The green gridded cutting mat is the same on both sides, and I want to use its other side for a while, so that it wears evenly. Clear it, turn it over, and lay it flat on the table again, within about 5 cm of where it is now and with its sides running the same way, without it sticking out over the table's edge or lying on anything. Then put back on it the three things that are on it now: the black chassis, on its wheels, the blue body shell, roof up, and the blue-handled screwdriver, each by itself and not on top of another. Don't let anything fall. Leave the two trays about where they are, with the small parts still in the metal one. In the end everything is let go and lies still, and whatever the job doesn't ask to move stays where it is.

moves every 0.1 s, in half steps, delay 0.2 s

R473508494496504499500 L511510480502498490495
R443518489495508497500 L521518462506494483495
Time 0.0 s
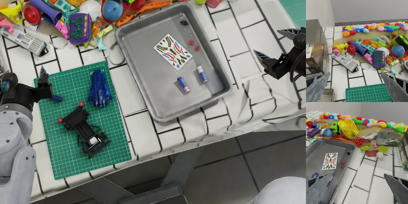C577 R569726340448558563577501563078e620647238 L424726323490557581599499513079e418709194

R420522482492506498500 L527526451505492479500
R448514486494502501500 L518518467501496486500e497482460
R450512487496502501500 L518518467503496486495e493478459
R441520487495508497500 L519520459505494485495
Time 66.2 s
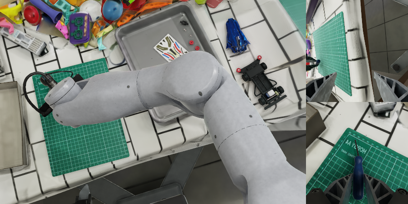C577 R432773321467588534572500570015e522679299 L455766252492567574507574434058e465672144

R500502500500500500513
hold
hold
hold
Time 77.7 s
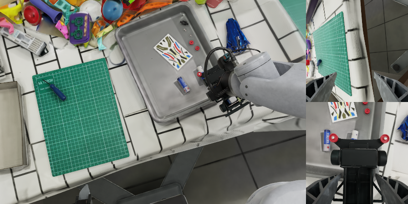C577 R543759320487597522586500551052e609653276 L455766252492567574507574434058e465672144

R423502477
R424502475
R424502475500498500490
R424504475
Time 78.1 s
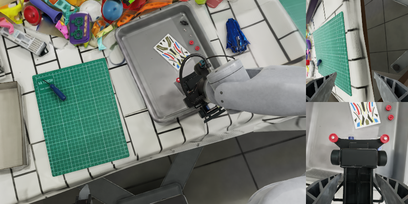C577 R530759317487597522586500551052e603654285 L455766252492567574507574434058e465672144

R424504475
R424504475
R425502477
R425502477
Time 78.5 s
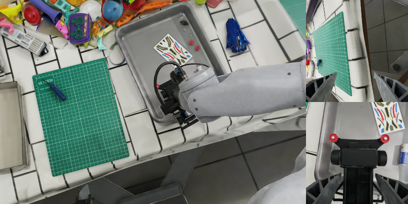C577 R514759312487597523586500551052e590657296 L455766252492567574507574434058e465672144

R423504477
R423504477
R423504477
R425502477
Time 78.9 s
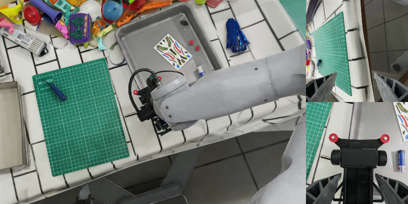C577 R501759309487597523586499551052e579660303 L455766252492567574507574434058e465672144

R425502477498500500490
R425502477
R423502477
R424504475
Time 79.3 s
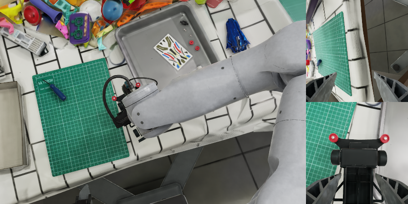C577 R485759304488597522586499551052e563665307 L455766252492567574507574434058e465672144

R424504475
R426502475
R426502475
R424502475
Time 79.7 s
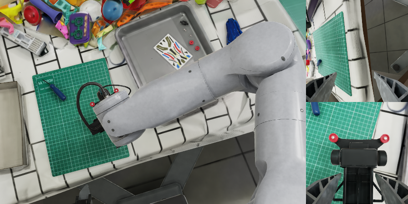C577 R471759300488597522586499551052e549668308 L455766252492567574507574434058e465672144

R424502475
R424502475
R426508475
R428514476
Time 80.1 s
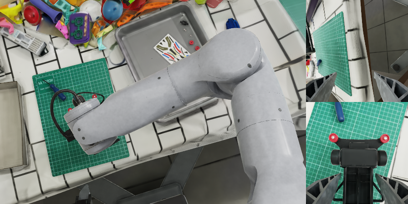C577 R456759296488597522586499551052e535672305 L455766252492567574507574434058e465672144

R445514479
R469536485
R482562490e472522479
R492568492e476524480
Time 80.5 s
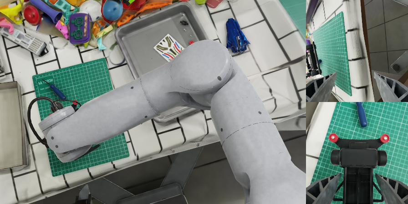C577 R445763293487597522586500551052e525675301 L455766252492567574507574434058e465672144

R495546495
R499532496
R501516496500502500517
R500506498500502500517
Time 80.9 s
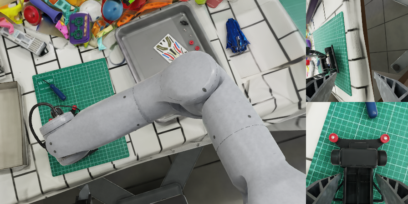C577 R444773293487597522586500551052e521678299 L455766252492567574507574434058e465672144

R498502498500500500514
hold
hold
hold
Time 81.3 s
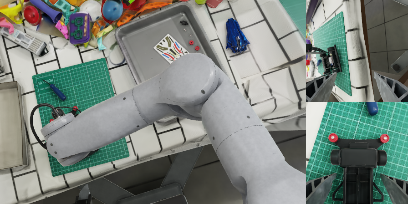C577 R444774292487597522586500551067e521679299 L455766252492567574507574434058e465672144

hold
R500474500
R500448500
R521432517
R544432532
R534458530
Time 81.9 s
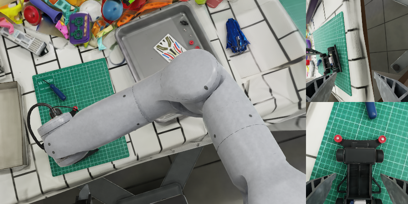C577 R445766292487597521586500552067e523676301 L455766252492567574507574434058e465672144

R513484515
R504498501
hold
hold
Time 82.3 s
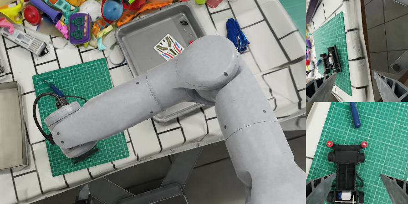C577 R449761296487597522586500551067e529671304 L455766252492567574507574434058e465672144

R527500516502502500500
R553500530504504501500
R569500540506508501500
R545500527504506501500
R545500527
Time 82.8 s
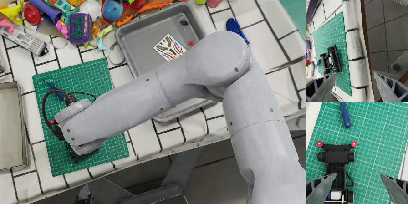C577 R458761300487596525587499549067e535670306 L455766252492567574507574434058e465672144

R555500531503504503500
R569502540504508501500
R546502525
R543500528504504501500
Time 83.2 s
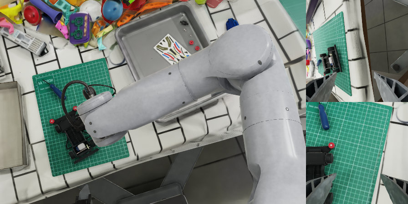C577 R466761305487596526588499547067e544669308 L455766252492567574507574434058e465672144

R555498531503504503500
R569500538504508501500
R547500527504506501500
R546500525
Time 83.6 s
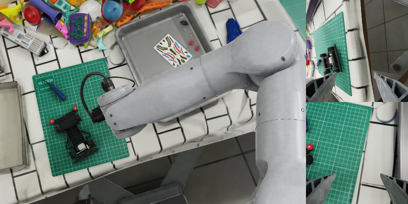C577 R478761312487595529590499544067e555666308 L455766252492567574507574434058e465672144

R555500531504504501500
R569500540506508501500
R546500525
R548500525502506500505
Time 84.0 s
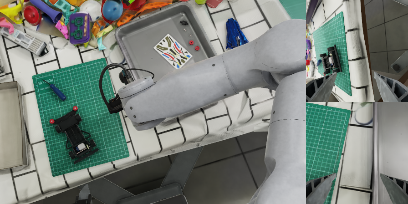C577 R488761317486594532591499541067e565664307 L455766252492567574507574434058e465672144

R555500531504504501505
R567502538504506501500
R546500525
R548500525502506500500
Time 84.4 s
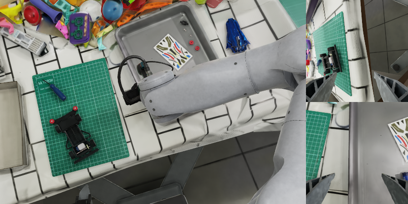C577 R497761322486593534592499539071e573662305 L455766252492567574507574434058e465672144

R555498529504506501500
R570500536504508499500
R544500522
R546500525502504500500
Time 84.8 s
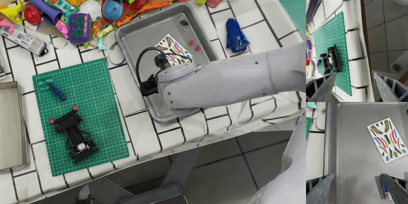C577 R509761329487592537594499535072e583659301 L455766252492567574507574434058e465672144

R556500533503504503500
R571500539504508501500
R550500525504506499500
R547500527504506501500
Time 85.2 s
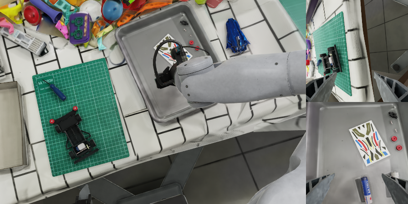C577 R519761334487591539594499533072e590658297 L455766252492567574507574434058e465672144

R557500531503506503500
R573500539504508499500
R548500525502506498500
R545500527504506501505
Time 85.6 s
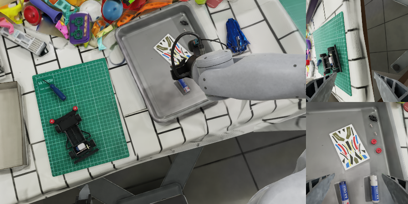C577 R529761340488590541595499530072e596656292 L455766252492567574507574434058e465672144

R556500533503504503505
R573502539504506501500
R550500525504506499500
R548500523502506498500
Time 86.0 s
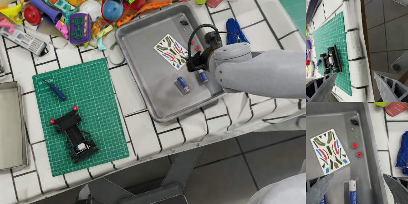C577 R537761345487589543596500528076e600655288 L455766252492567574507574434058e465672144

R557500531504506501500
R569500538504508501500
R550500524
R540498521502504498500
